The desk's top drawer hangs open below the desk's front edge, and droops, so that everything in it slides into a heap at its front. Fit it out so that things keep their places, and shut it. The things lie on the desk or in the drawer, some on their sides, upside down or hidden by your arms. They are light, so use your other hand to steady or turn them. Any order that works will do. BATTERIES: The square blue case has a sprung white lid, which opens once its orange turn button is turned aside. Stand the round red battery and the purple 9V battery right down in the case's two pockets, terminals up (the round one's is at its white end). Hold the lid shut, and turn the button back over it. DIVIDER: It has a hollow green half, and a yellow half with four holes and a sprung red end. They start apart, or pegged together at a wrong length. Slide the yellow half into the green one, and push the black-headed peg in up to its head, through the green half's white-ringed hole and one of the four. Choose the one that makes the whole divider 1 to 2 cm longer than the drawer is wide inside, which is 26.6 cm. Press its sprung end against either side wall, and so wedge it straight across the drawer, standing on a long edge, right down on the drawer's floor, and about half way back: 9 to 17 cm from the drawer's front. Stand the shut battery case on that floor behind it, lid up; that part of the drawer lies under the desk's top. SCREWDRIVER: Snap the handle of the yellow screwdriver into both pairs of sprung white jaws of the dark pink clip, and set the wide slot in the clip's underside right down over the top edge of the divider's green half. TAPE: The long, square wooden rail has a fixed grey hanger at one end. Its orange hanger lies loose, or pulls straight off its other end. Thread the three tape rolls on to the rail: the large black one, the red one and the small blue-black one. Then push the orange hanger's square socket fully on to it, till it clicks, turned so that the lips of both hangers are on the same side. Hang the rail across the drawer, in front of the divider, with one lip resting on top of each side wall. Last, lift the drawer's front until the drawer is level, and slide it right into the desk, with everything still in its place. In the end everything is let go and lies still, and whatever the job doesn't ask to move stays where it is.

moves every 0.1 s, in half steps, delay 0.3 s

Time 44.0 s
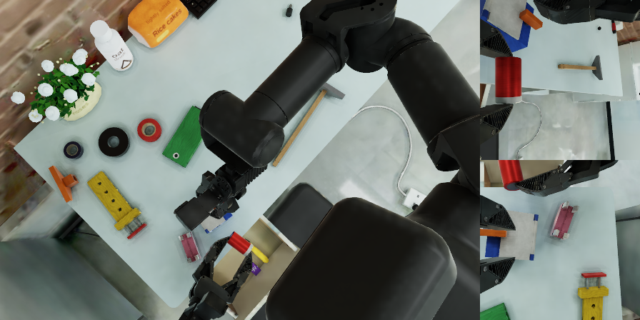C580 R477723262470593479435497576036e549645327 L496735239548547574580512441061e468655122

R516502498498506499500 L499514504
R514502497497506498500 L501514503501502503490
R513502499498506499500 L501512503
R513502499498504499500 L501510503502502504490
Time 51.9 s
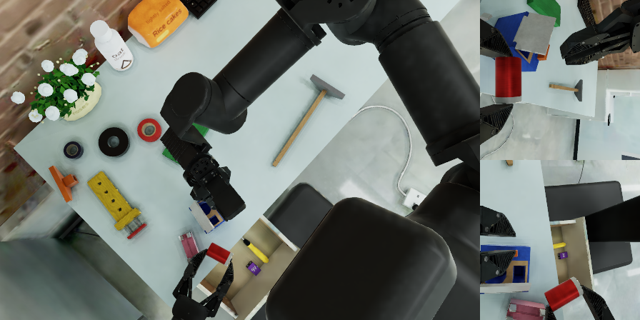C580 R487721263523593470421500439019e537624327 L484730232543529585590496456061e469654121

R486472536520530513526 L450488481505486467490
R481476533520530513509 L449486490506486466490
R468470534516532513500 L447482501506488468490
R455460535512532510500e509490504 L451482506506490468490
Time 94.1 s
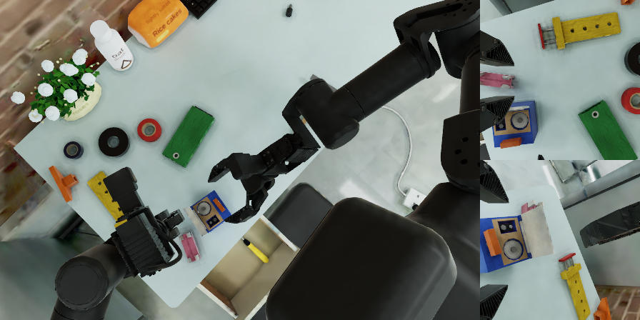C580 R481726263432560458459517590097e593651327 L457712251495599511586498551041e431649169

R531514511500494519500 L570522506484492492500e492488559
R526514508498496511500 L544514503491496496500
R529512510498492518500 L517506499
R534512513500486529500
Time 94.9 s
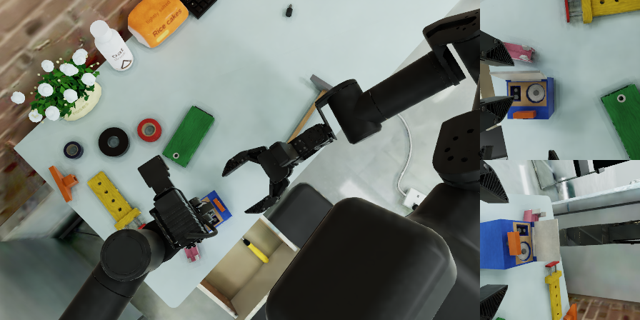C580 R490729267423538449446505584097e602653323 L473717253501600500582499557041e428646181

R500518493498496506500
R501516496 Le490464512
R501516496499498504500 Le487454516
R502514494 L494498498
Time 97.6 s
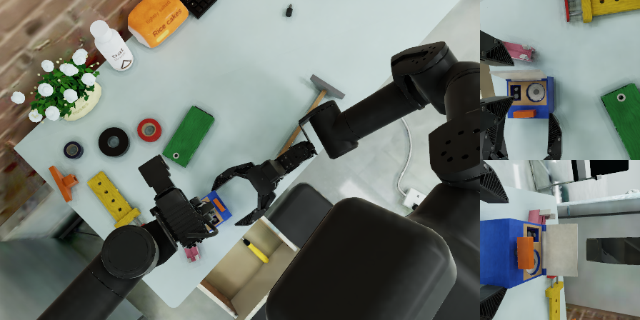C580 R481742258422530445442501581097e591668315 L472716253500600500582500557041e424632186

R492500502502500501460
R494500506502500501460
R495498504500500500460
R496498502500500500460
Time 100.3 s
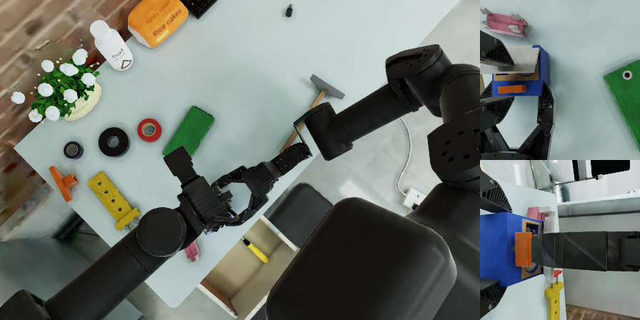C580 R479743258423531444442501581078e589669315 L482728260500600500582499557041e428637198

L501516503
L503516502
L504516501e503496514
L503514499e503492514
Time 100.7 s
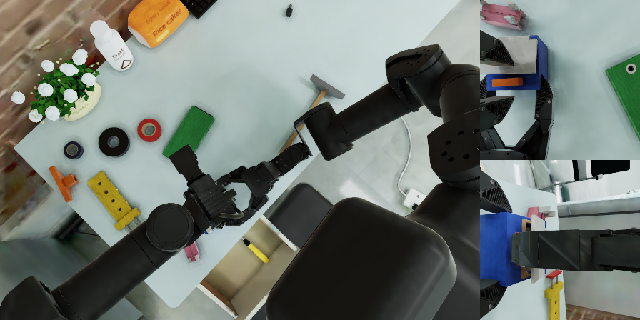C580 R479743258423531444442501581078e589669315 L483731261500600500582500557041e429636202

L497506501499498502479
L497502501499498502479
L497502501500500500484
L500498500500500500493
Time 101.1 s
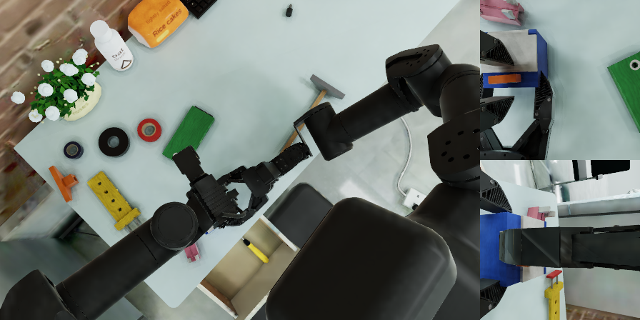C580 R479743258423531444442500581078e589669315 L484734261500600500582500557039e429636204

L501498498500516500493
L501500498500532500494
L496500502500540500492
L493500503500540500495
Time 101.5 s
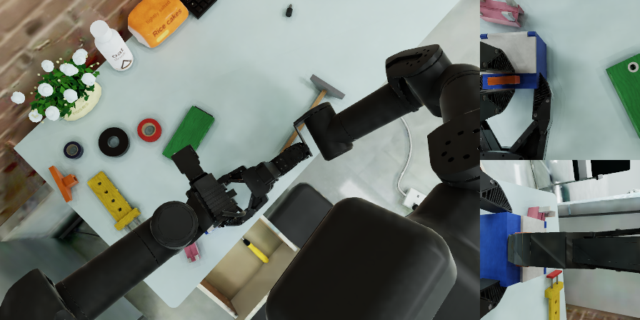C580 R479743258423531445442500581078e589669315 L484733261500600500583500556021e429635205

L495500504502538501500
L498500503502538501500
L499500502500540500500
L499500502500540500500
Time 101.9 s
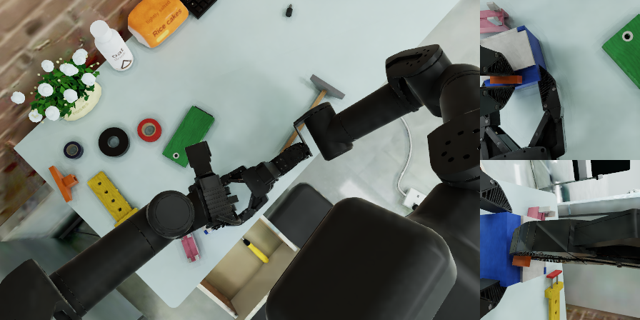C580 R479743258423531445442500581078e589669315 L484733260500600500595500531014e430631209

L501500503500538500500
L501500503500538500500
L501500503501540498500e510502518
L502500501501540498500e509506515
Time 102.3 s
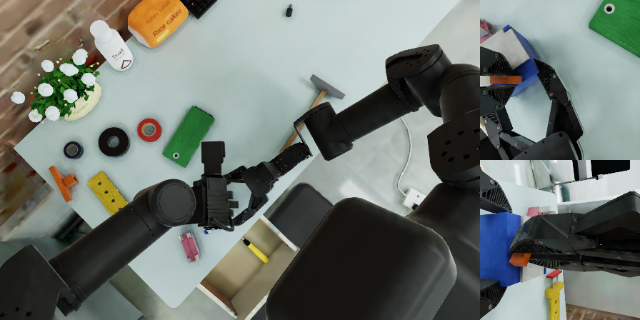C580 R479743258423531445442500581078e589669315 L484733260500600500600500502014e431628213

L503500502500538500500
L504500501500538500500
L503500502498540499500
L503500499498540499500
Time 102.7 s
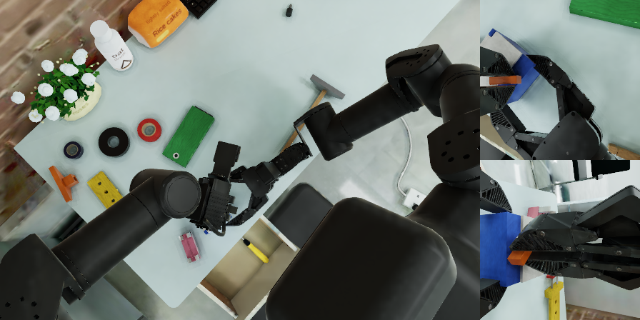C580 R479743258423531444442500581078e589669315 L483733260500600500596500473013e433627217

L504500501500538500500e506518506
L503500499501538498500e503518502
L508500498499538497500
L505500496498540499500
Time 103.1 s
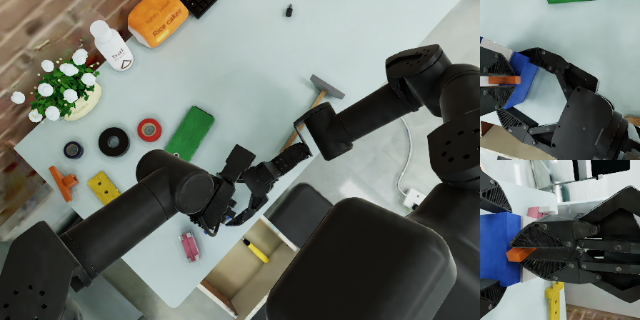C580 R479743258423531444442500581078e589669315 L483733261500600500584500446013e435626221

L504500498500540500500
L504500498500540500500
L502500494500524500500
L501500496500506500500
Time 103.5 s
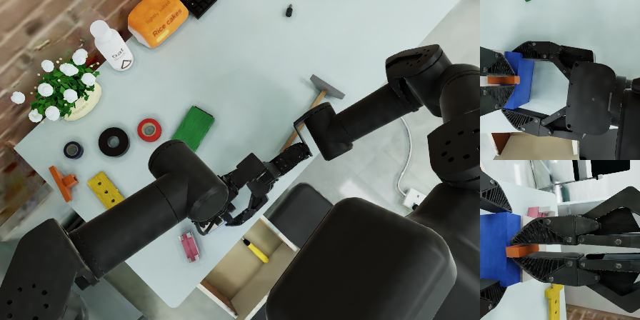C580 R479743258423531444442500581078e589669315 L483733261500600500566500425013e436626222

L499500497498500499513
L499500497498500499513
L498498499500500500510
hold
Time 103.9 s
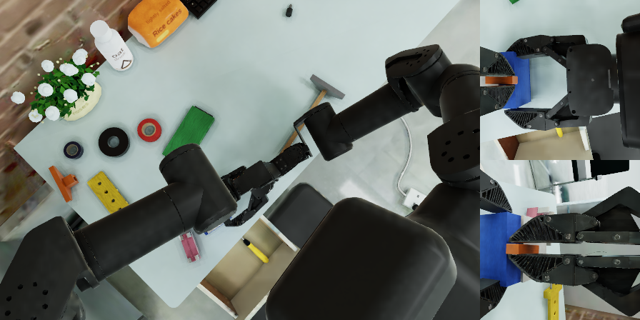C580 R479742257423530444442501581078e589669315 L484733261500600500555500416014e436624223

hold
hold
hold
hold
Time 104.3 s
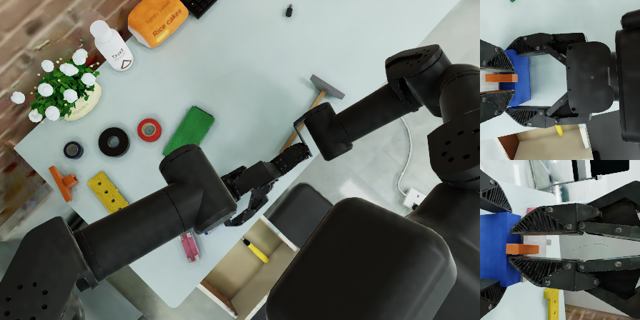C580 R479742258423530444442500581078e589669315 L484733260501600500555499416025e436624223

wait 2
R502500501500500500522
R502500501500500500522
R500500500500500500520
R503504499500500500510
hold
R503504499
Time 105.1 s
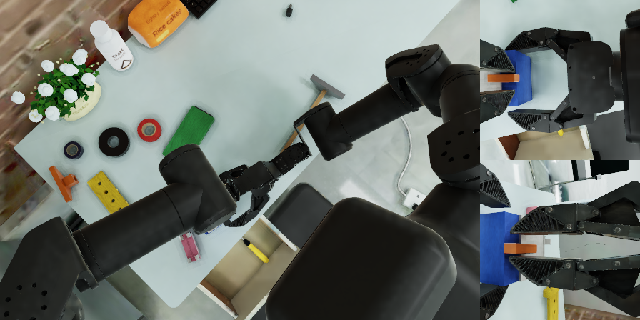C580 R479742258423530444442500581093e589669315 L484733260501600500555499416025e436624223

R502504497
R502504497
R523494513 L501470498
R545482527 L501440498501498498500
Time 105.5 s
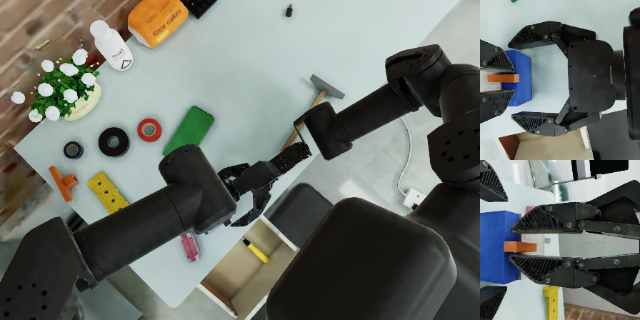C580 R479742258422530445442500581100e590668315 L484733260501600500555499416025e436623222

R540490524 L500450507
R533490529503498495500 L502470497515496491511
R536484540505494492500 L509476479525490483511
R511496563514490485488 L508484469528488480508e447506384
R483504566521486483488 L515492469529488478500e459516380
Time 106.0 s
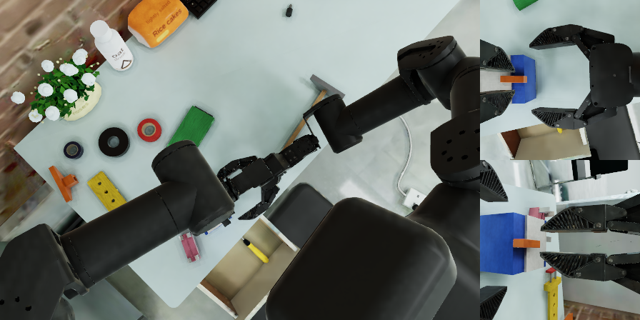C580 R484738263422530445442500581100e594664318 L484724260502600502556500417027e434620219

R473498549517490489490 L509500475517492485500
R470500550517490489495 L513504470514492485500
R470510552519486482500 L513502473524490482500
R469500544515490488500 L512506467514490485500
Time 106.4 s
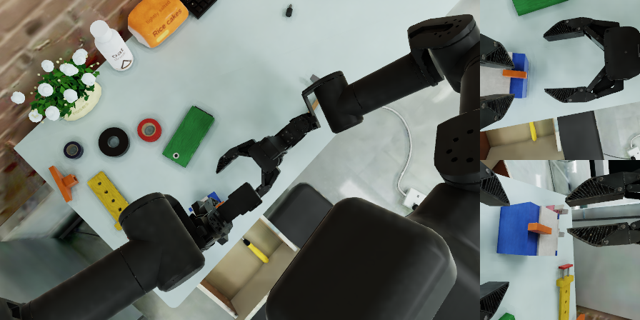C580 R485738273430542443436498577090e595657323 L485721256514596523563509423035e425621197

R464498543515490488500e470496509 L522516459511488483500
R467512550519486482500e458498509 L525522462519484479500
R465500546517490489500 L521524454509486482500
R468502541514492490500 L527532451505486484500
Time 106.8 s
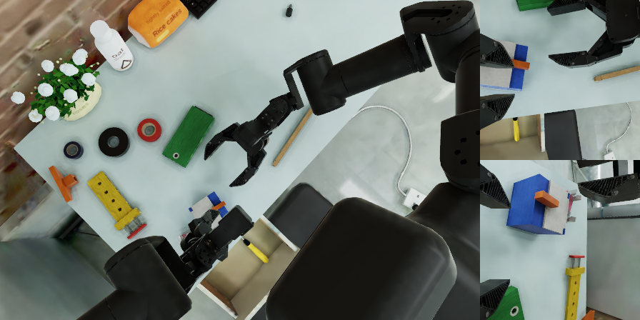C580 R480739282440556443429497571088e589654326 L486721253521591537569513429035e423625179

R474512543514490485500 L530540455508484484500
R469506547516488487500 L533552438503482481500
R471506543516490487500 L531554442501482484500
R474510543516490487500 L532558444497480486500
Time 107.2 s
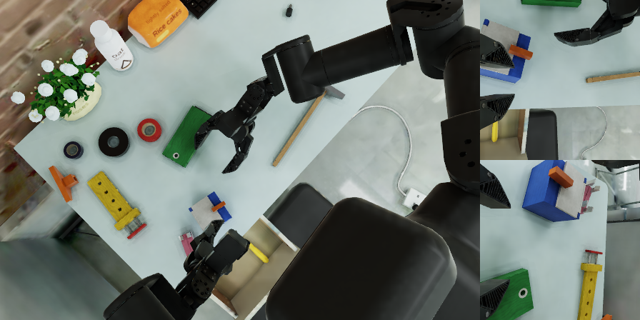C580 R474740291450567445424497565088e582653328 L490726246526583549577513438035e426630161

R474510543516488487500 L535560444494482487500
R482508531512494489500 L525542459497488491500
R479506532512494489500 L524542460497488491500e518524476
R480510537513490487500 L526550457498486489500e522528478
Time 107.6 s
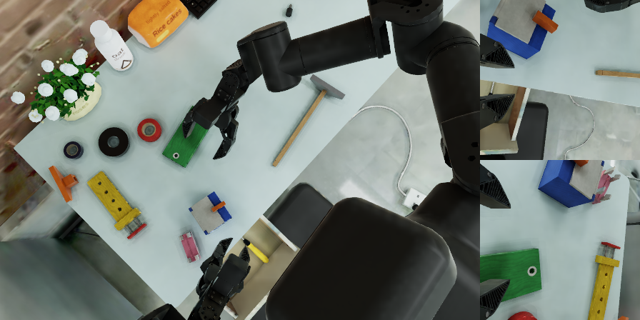C580 R468741299462577449418498558088e571651329 L495736237527580554586505449035e431636151

R473508545516490487500 L531558446496484488500
R482508531511494491500 L525542459496488492500
R491506513505498496500 L525544462494488491500
R504508505 L528552465495482489500
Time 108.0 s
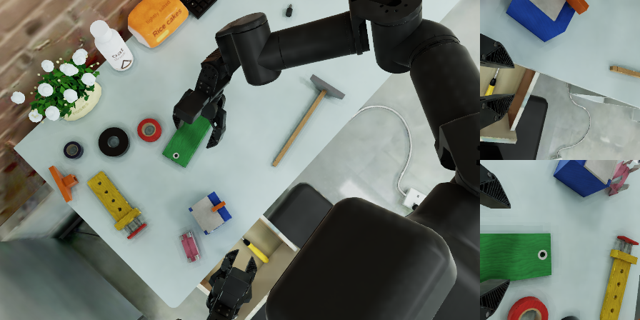C580 R464742306471584454415499553088e562650329 L499744230527578557591499458035e435641147

R507506500 L530564455493480488500
R506506499 L526544464496488492500
R506506499 L521548471494484494500
R506506502 L524560478491476492500
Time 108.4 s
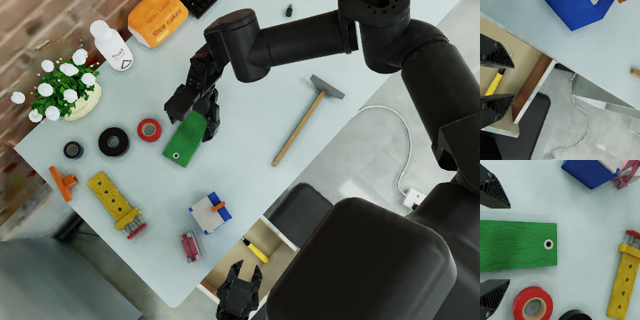C580 R461742309474586456414500551088e557649328 L503754223525578558595493469035e437646147

R506506502 L526562474490478493500
R506506502 L523562484489476495500e534554506
R504506501 L520570487487470494500e542558506
R504506501 L517550492491478496500
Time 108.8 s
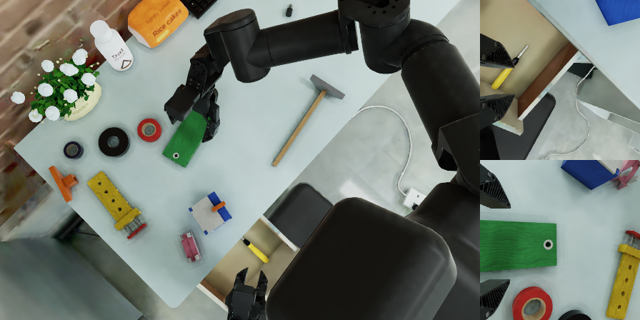C580 R461742309474586456414500551088e557649328 L507764218520580557598487484035e441655149

R504504501 L518552495489478498500
R504504501 L512564503485470497500
R504504501 L517544504491480496500
R503504499 L512542508491480499500
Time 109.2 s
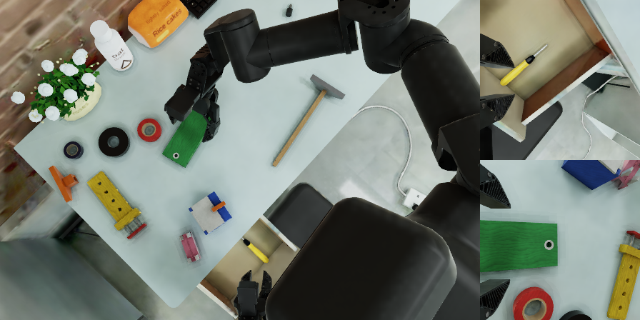C580 R461742309474586456414500551088e557649328 L509776216511584554599485503035e447665151

R503504499 L506560509484470499500
R504504501 L513568516481466500500
R504504501 L513570516483466501500e567552522
R503504499 L513568516484466499500e572548521
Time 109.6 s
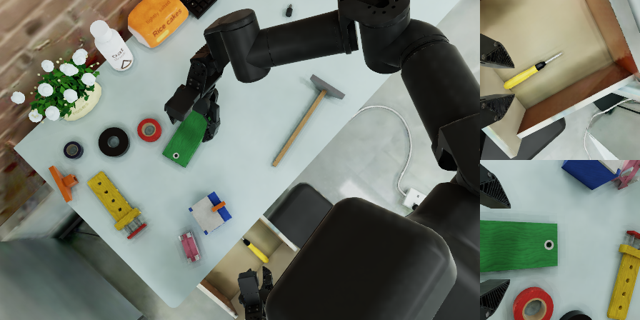C580 R461743309474586456414500551088e557649328 L510787217503588547596485523035e454673155

R503504499 L511570512481464500500
R504504501 L508542510488478500500
R504504501 L509536508491482499500
R503504499 L505544503488478500500
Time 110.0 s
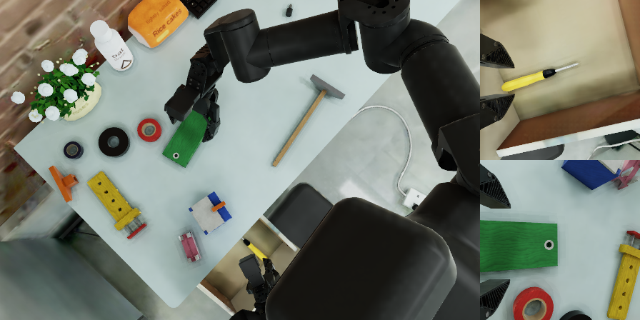C580 R461743309474586456414500551088e557649328 L511801221492594534587490547035e466683161

R503504499 L509542511490478501500
R504504501 L506524506494488501500
R504504501 L505520503494490501500
R503504499 L504522501493488500500
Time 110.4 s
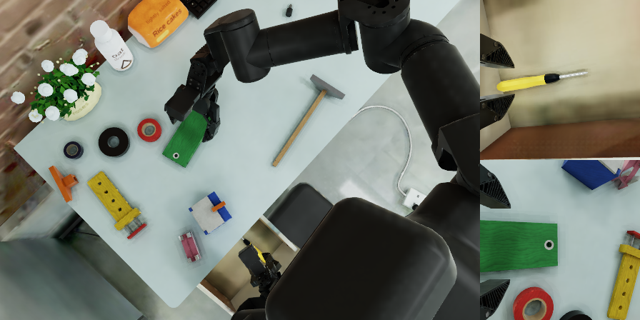C580 R461743309474586457414500551088e557649328 L512810223488596525579494561035e475688166

R503504499 L507520504494490498500
R504504501 L505518503496492499500
R504504501 L505516503497492501500
R503504499 L508514503496492499500
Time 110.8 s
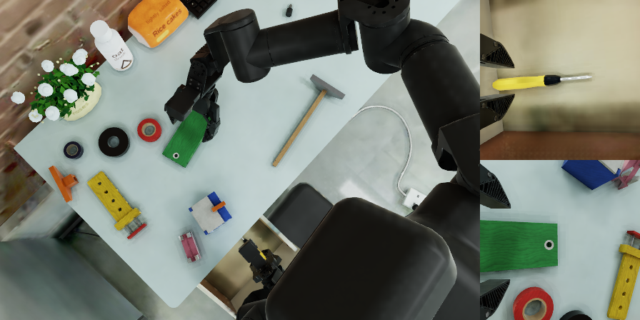C580 R461743309474586456414500551088e557649328 L513814224486597520574497568035e481690170

R503504499 L506514502496492499500
R504504501 L505514503496494499500
R503504499 L506510499
R503504499 L504504501e512502493
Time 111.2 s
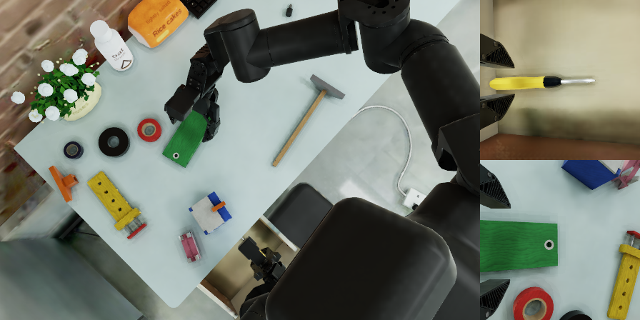C580 R461743309474586457414500551088e557649328 L513818224484598516570500572035e484691173

R503502499 L506502499e508500491
R504502501 L505500496
R504504501 L505500496
R503504499 L504500498
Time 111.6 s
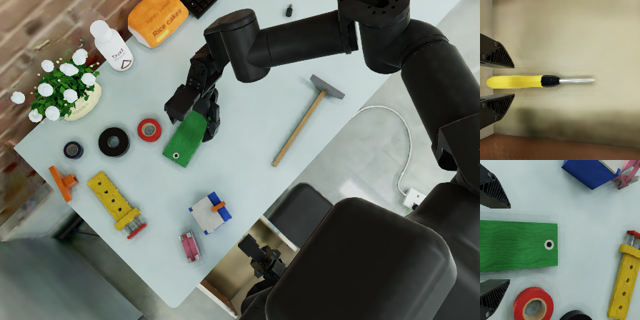C580 R461743309474586457414500551088e557649328 L513819225484598514568501573035e487692174

R503504499 L506500499
R504504501 L506500499
R504504501 L504500498
R504504501 L504500498
R504504501 L506500499
R503504499 L506500499
L504500498
L504500498
L506500499
L503512502503498499500
L502520504
L502520501
L502512501
L502510501
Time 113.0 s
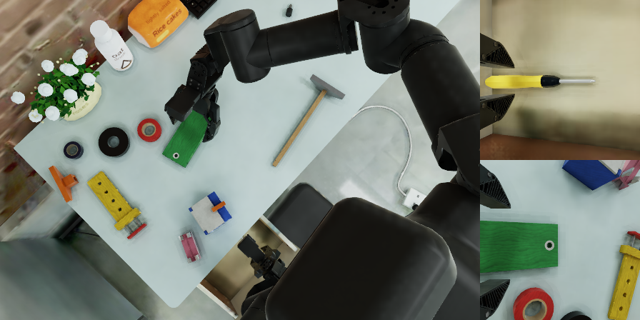C580 R462743309474586457414500551088e557649328 L513820225484598515568500573035e488692174

L502512501
L503514502
L503514502
L504512501
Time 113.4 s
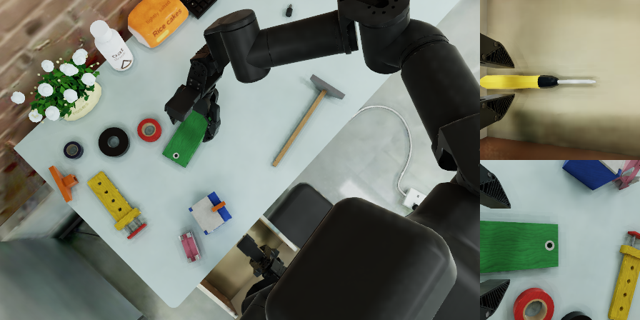C580 R462743309474586457414500551088e557649328 L512823226484598515568500574035e490692177

L504506498501500498464
L504502498501500498464
L504502498500500500474
L504502498500500500486
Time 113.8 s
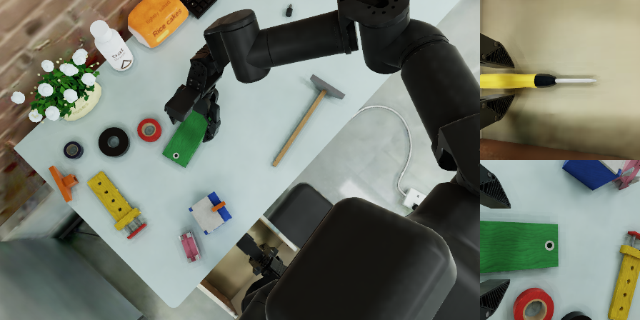C580 R462743309474586457414500551088e557649328 L512825227484598515568500574031e492693179

L504500498500500500486
L504500498501500498486
L504500498
L504500498
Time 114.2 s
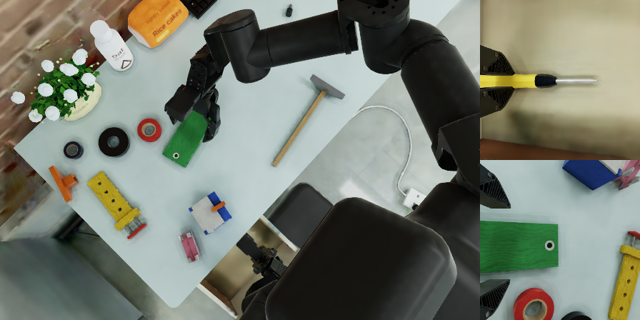C580 R462743309474586457414500551088e557649328 L512826227484598515567500574015e493693179

L504502498
L506502499
L506500499
L504500498
L506500499
L506500499
L506500499
L506500499
L506500499
L504500498
L503502499
L502474487
L498444474500502500490
L500418464509512497490
L506402468518522490490
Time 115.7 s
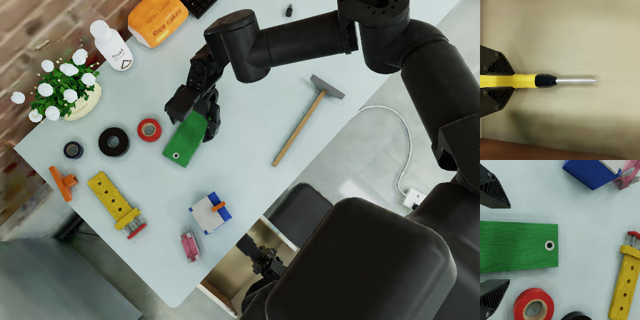C580 R462743309474586457414500551088e557649328 L512825226484598515567499574015e491692177

L508392462521526490490
L507390464523526491490e426440406
L509390465522526488490e434432411
L506390466520526487490
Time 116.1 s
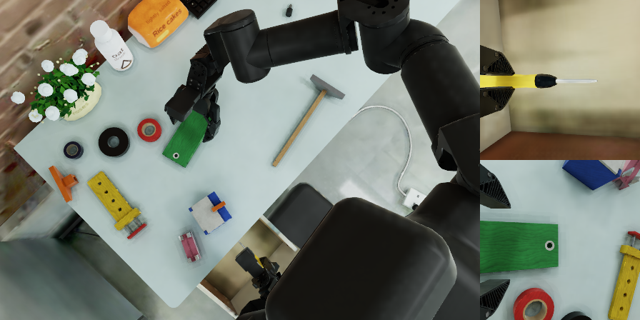C580 R462743309474586457414500551088e557649328 L512808219490596524574491566015e476686161

L498386474519524486490
L490386482518524488490
L481384490518524488490
L478386493514522485490
